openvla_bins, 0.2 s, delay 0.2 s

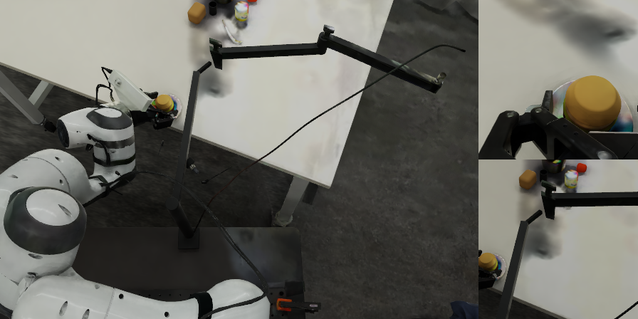R -216 -168 1173, 57 -32 76, 72 64 -27, 86. Camera 1058, 0 -38 -92

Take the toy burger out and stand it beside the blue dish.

128 128 128 129 128 128 70
